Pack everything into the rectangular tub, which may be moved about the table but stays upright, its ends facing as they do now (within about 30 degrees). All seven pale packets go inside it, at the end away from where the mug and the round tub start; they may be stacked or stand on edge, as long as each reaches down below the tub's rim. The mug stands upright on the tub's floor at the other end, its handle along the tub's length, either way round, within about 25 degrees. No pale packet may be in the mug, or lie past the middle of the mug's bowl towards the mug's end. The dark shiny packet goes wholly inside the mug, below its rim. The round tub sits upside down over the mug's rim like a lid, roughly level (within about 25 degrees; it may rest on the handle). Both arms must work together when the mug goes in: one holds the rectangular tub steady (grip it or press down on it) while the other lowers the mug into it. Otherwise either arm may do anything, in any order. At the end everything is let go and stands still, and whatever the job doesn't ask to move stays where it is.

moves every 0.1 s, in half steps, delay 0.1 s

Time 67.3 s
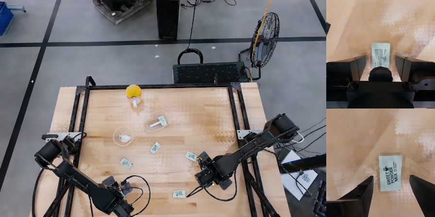C566 R555747273502600500437501578048 L443750244500600500445500584051

R500518500 L499504502
R500512500 L499504502
R500510500 L497504501
R500510500 L497504501
R500506500500498500495 L499504502500502500495
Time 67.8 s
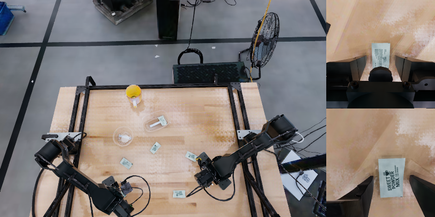C566 R555750273502600501437501578048 L443750244499600500445500584051

R502504501500498500495 L499504502500502500495
R502504501500500500492 L497504501502500501492
R503502499500498500492 L497504501502500501492
R504500500501498498492 L499504502502500501492
R503502499501500498492 L498504504502500501492
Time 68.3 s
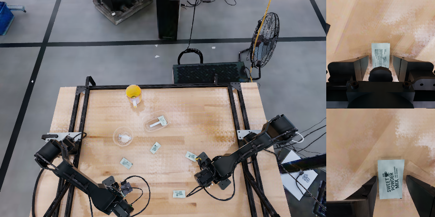C566 R554750273501600500437500577036 L443750244500600500446500584041

R502502501500500500492 L498502499500500500492
R502502501500500500493 L497504501501500503492
R503502499501500498494 L497504501501500503492
R503502499501500498495 L499504502500500500493
R502502501500500500506 L497502501500500500495
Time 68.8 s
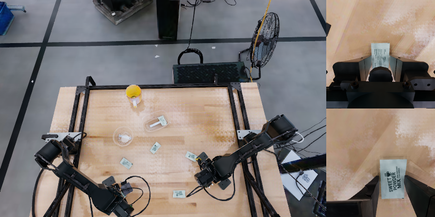C566 R554750273501600501437500577033 L444750244500600500446500584031

L496504503502500501495
L496504503502500501495
R502494501 L498496504502500501506
R502486501 L497488501
R500476500 L500478500
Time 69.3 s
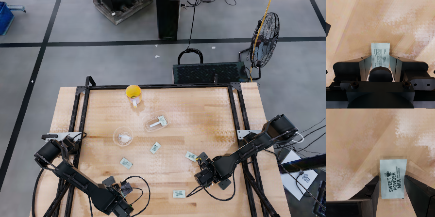C566 R555749273501600500437501577033 L443750245499600501446499584031

R498472499 L503470499
R499470497 L504466497
R500480500 L501478498
R500492500 L501490498
hold
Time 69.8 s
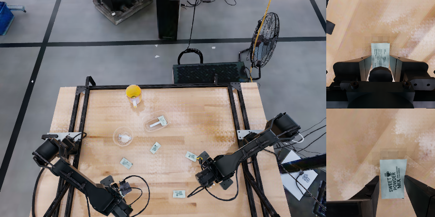C566 R555744273502600501437501577033 L443745244499600501446499584031

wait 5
L509498505499496502500
L532494517498486499500
L564490534497472496500
L593486556497456496500
L616482581496444495500
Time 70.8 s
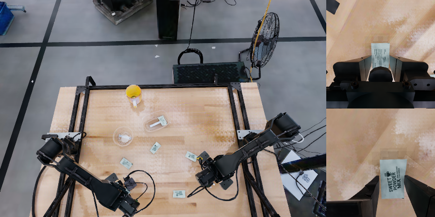C566 R555744273502600501437501577033 L455743250501600499432501574031

L626480609497436494500
L627478637497430492500
L623476662497426492500
L608478686497424492500
L587480699497426492500
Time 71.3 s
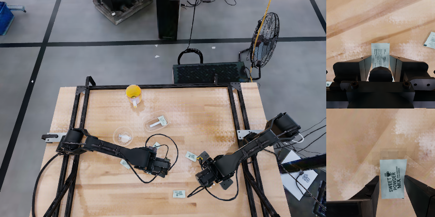C566 R555744273502600501437501577033 L485738286508600500402507521031

L565482704497428492500
L541484698497432492500
L520488682499440493500
L504490651498452495500
L497492614499464497500
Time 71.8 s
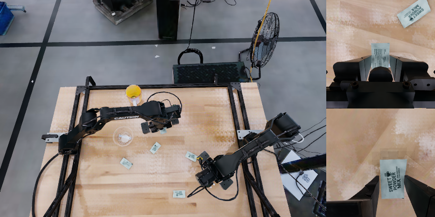C566 R555744273502600501437501577033 L495735329513599504406513470031

L495496565499478497500
L499498524501492498500
hold
hold
hold
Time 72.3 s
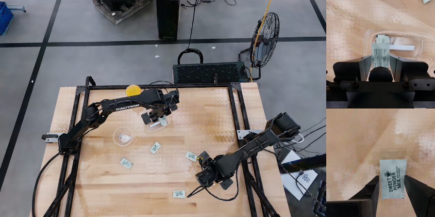C566 R555744273502600501437501577033 L494734341513599506411515458031

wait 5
L501512503
L501526503
L504530502
L503530504
L503526504
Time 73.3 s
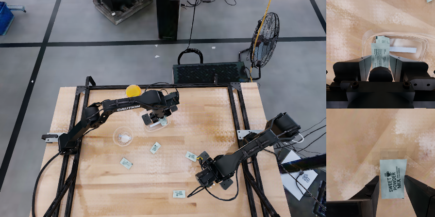C566 R555744273502600501437501577033 L495739341513599506411515457031

L504524502
L502522501
L500512500500500500514
L500504500500500500508
hold
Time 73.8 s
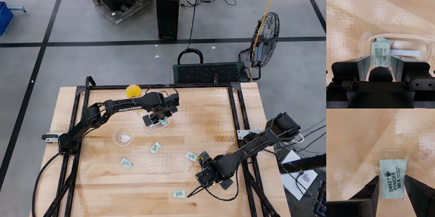C566 R555744273502600501437501577033 L495743342513599506411515457041

hold
hold
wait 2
L498488499
L498476499
L498470499
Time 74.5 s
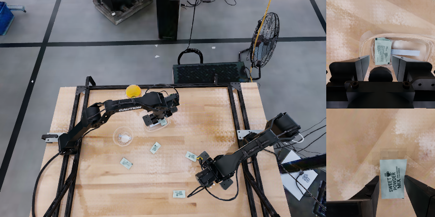C566 R555744273502600501437501577033 L495741342513599506411514457040

L498468499
L498480499
L498480499498500499513
L498478499500500500513
L501482498500500500508
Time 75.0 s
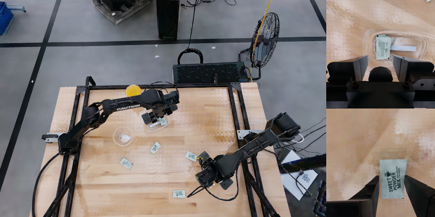C566 R555744273502600501437501577033 L494735342513599506411514457051

L501492498
hold
hold
hold
L498500495500504500500
L495498484501516503500
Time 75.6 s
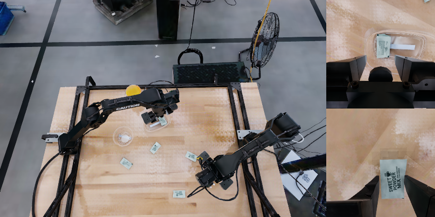C566 R555744273502600501437501577033 L494734341513599506411514457052

L490500468502532505500
L487496452503548508500
L479496441503558511500
L475494435503566511500
L470494432503570511500
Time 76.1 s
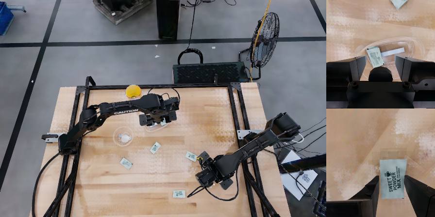C566 R555744273502600501437501577033 L490733329508600503400508498052

L466496435502572510500
L466496439502570510500
L467498447502564510500
L471498453500554509500
L476498465499540506500
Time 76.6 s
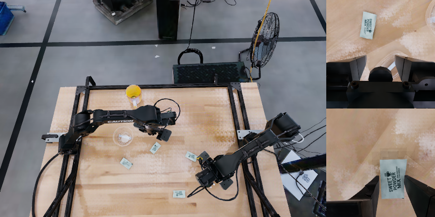C566 R555744273502600501437501577033 L482732315500600500415500553052

L485498481498524504500
L495498493499510502500
hold
hold
hold
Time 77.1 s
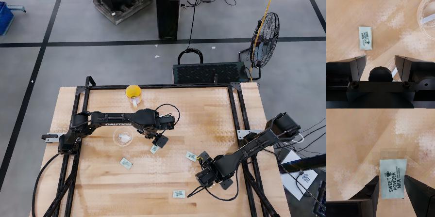C566 R555744273502600501437501577033 L480732313499600499421499561052

hold
L503510495
L507520488
L508526484
L508526484
L507526486
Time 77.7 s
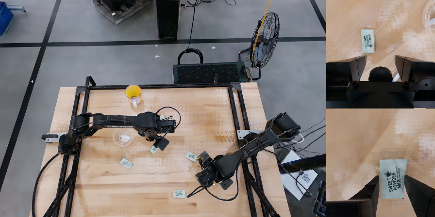C566 R555744273502600501437501577033 L481736310499600499421499561052

L506526485
L505522487
L506522489
L507520488
L506520489
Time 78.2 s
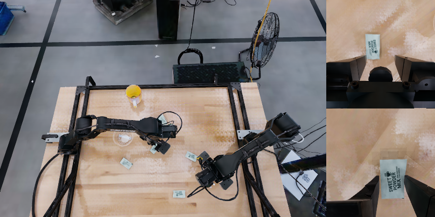C566 R555744273502600501437501577033 L483742307499600499421499561052

L506518489
L505516491
L505514491
L503514490
L504512493
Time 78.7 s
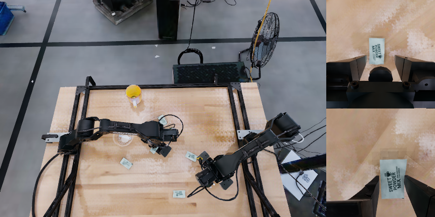C566 R555744273502600501437501577033 L484745305499600499421499561052

L503510495
L503510495
L503508495
L500508496
L502508496
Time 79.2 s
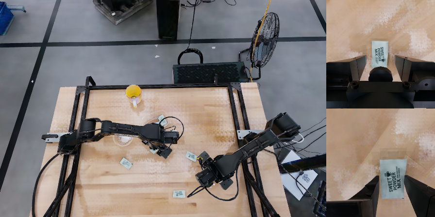C566 R555744273502600501437501577033 L485748303499600500421499561052

L502506496
L501508498
L500510500
L500510500
L501510498
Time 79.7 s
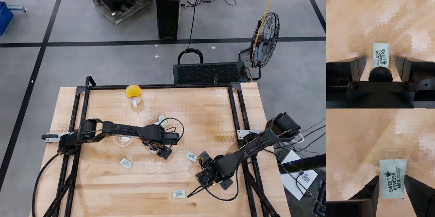C566 R555744273502600501437501577033 L485750303499600500421499561052

L498508499
L500508500
L497512501
L497510501
L497508501
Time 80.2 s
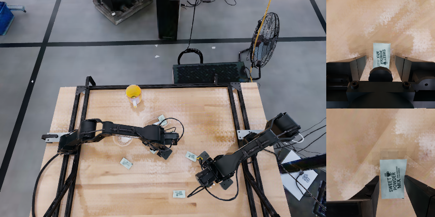C566 R555744273502600501437501577033 L485750303500600500421500561052

L496508498
L498508499
L497508501
L497506501
L498506499
L498508499
L498508499
L497506501
L496506500
L496508498
L498508499
L497508501
L497506501
L497504501
L496502498
L496502498499500502495
L497504501499500502495
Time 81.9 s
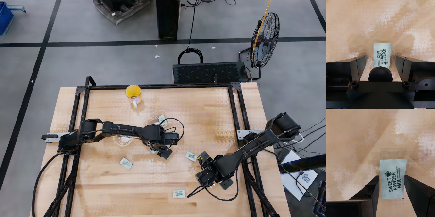C566 R555744273502600501437501577033 L486750303500600499421500561051

L497506501499500502492
L497504501500500500492
L497504501502500501492
L498504499501500503492
L498504499499500502492
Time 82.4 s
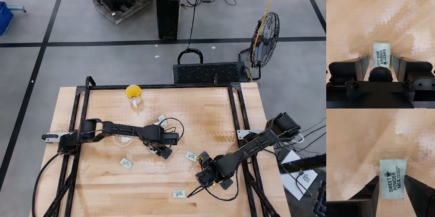C566 R555744273502600501437501577033 L486750302500600500421500562038

L497504501499500502492
L497504501500500500492
L497504501500498500494
L496504500501500503495
L497504501501500503495
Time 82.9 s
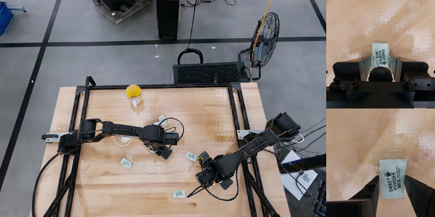C566 R555744273502600501437501577033 L486750302500600499421500561032

L498496499500500500506
L497488501
L497480501
L500472500
L500470500
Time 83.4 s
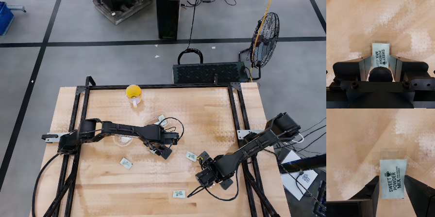C566 R555744273502600501437501577033 L485747303499600500421499561032

L500468500
L500474500
L500474500
L500472500
L500470500
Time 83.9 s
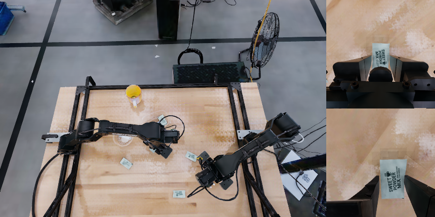C566 R555744273502600501437501577033 L485740303499600500421499561032

L500470500
L500474500
L500486500
L500496500
hold
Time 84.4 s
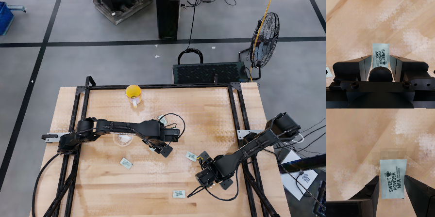C566 R555744273502600501437501577033 L485735303499600500421500561032

hold
L502500505500496500500
L508500523501480498500
L519500542500462496500
L526498563499446493500
L529498578498434490500
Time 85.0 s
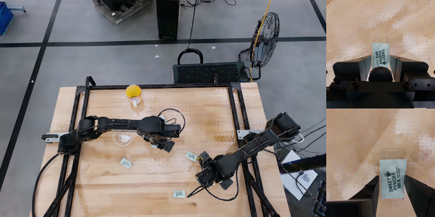C566 R555744273502600501437501577033 L488735310502600500409501542032

L526498588498426487500
L525498594498424487500
L521500597498424487500
L515498592497430489500
L510498580497438489500
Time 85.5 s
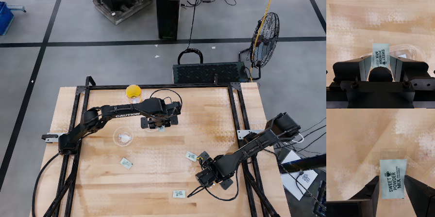C566 R555744273502600501437501577033 L494735333511599504403511478032

L506498562497452492500
L503498538498472495500
L503498515499490497500
hold
hold
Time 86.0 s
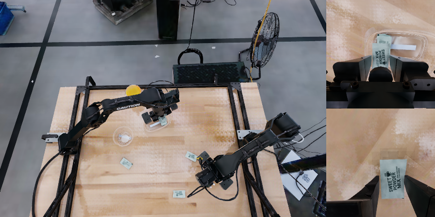C566 R555744273502600501437501577033 L495735342513599506411515457032

hold
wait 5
L500512500
L503522499
L502528501
L502524501
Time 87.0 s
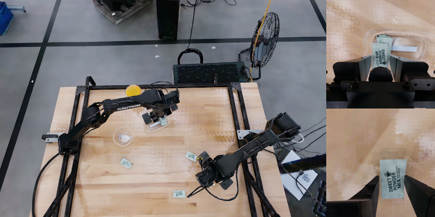C566 R555744273502600501437501577033 L495738342513599506411515457032

L500520500
L500518500
L502510501500500500514
L500504500500500500507
hold
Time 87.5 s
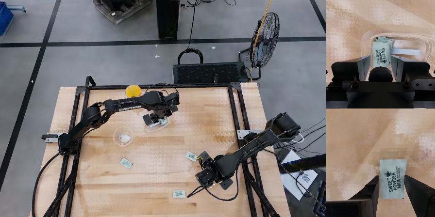C566 R555744273502600501437501577033 L495742342513599506411515457041

hold
hold
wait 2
L500488500
L498476499
L498470499
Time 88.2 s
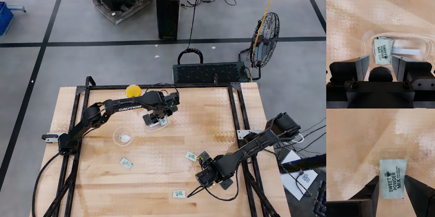C566 R555744273502600501437501577033 L495740342513599506411514457039

L498476499
L498478499500500500513
L498476499500500500513
L498484499500500500509
L500492500
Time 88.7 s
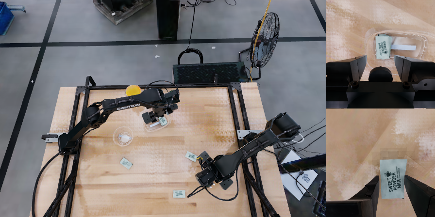C566 R555744273502600501437501577033 L495734342513599506411514457051

hold
hold
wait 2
L498502495
L496502478497496501500
L492502455496490503500
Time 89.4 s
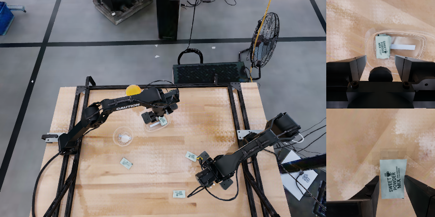C566 R555744273502600501437501577033 L494734340513599505411514457052

L486502432495486502500
L477504415492484503500
L467508404492480503500
L456508395493478505500
L444512392493476505500
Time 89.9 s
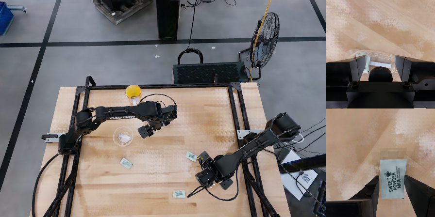C566 R555744273502600501437501577033 L488735319510600502418509443052

L432514392493476505500
L422518398495474506500
L414518405494474508500
L410520417496476507500
L408524429496478507500
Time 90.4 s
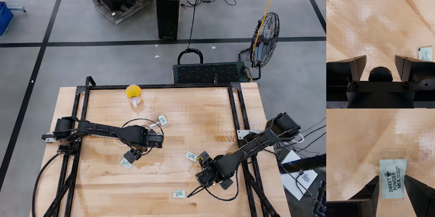C566 R555744273502600501437501577033 L468738294503600500432502427052

L414524441497478505500
L422522455499480506500
L435518466500484504500
L449514477498488504500
L468508488499494502500
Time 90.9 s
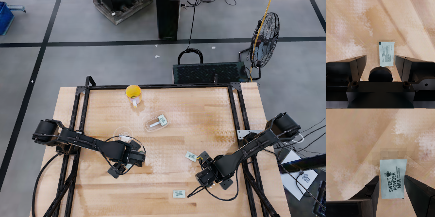C566 R555744273502600501437501577033 L450743284500600500444500417052

L488502496
hold
hold
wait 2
R496498500500502500500
R483494502500510500500
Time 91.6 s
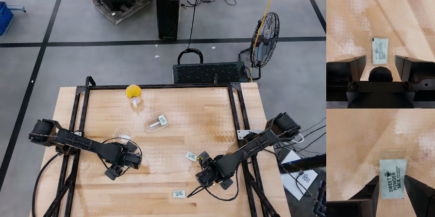C566 R554744273501600500437501577033 L448743283499600500445499417052

R463488506500522500500
R444482511500534500500
R428478516500542500500
R414476527500550500500
R404476537500558500500
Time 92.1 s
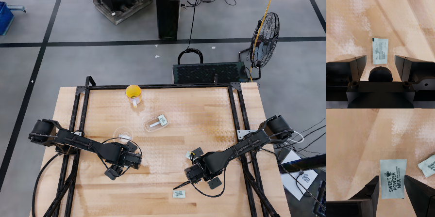C566 R540740276502600500463500593033 L448743283499600500445499417052

R398476552500566500500
R397476568500570500500
R395478583499572502500
R400482596497572501500
R409488608498572499500
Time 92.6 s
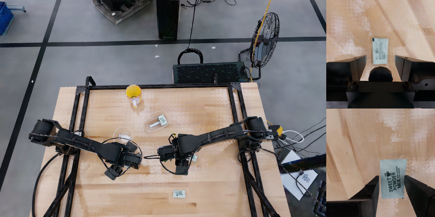C566 R514735294501600499522500598033 L448743283499600500445499417052

R421490616498572499500
R434494621500570500500
R446498623500566500500
R460500619500562500500
R472502609500556500500
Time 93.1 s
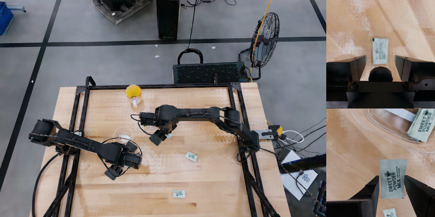C566 R498734324501600499573500568033 L448743283499600500445499417052

R482502599499548502500
R490506579500538500500
R496504559500528500500
R497502535500518500500
R500500513500508500500
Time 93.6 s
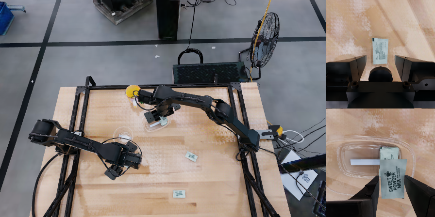C566 R496735342501600499590500543033 L448743283499600500445499417052

hold
hold
hold
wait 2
R500504500 L499512502
R499508502 L500524500
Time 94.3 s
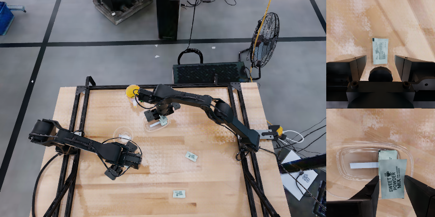C566 R496735342501600499591499542033 L448744283499600500445499417052

R498510499 L500530500
R498506499 L500520500
R501510498 L500514500
R501514498 L500516500
R501518498 L500516500
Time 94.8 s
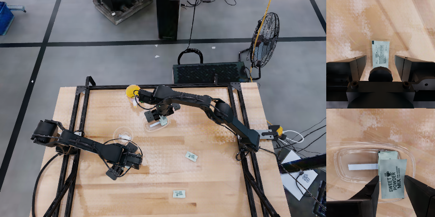C566 R496738342502600499591499542033 L448749283499600500445499417052

R499520497 L498512499
R499518497 L498508499
R500508500500500500514 L500504500500500500495
R500504500500498500507 L500502500500500500495
L500502500500500500492
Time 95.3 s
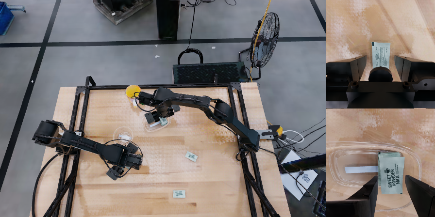C566 R496741342501600499591499542042 L449750283500600500445500417048

L498502499499500502492
L498502499499500502492
L498502499500500500492
L496502498499500502492
L496502498499500502492
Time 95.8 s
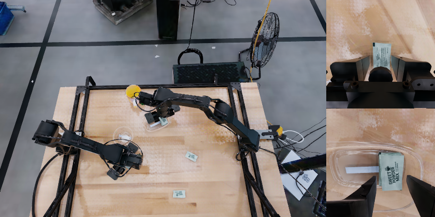C566 R496741342501600499590499543040 L449750283501600500445501417035

L498502499501500503492
L498502499500500500494
L498502499500500500495
L496502500
hold
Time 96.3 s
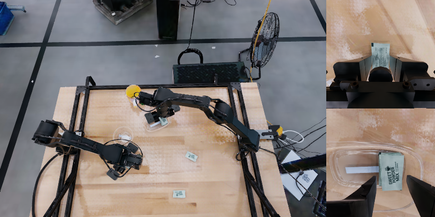C566 R496741342501600499590499543040 L449750283500600500445500417031

R501494498 L498500499499500502506
R501486498 L498496499
R500482500 L498494499
R500484500 L500494500
R500486500 L500494500
R500486500 L500494500
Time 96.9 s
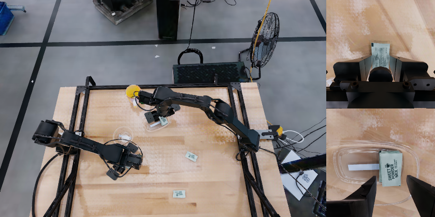C566 R496738341501600499590499543040 L448749283500600500445500417031

R500492500 L501496498
R500494500500502500512 L501494498
R500496500500502500512 L501492498
R500496500500500500508 L500490500
R500496500 L500490500
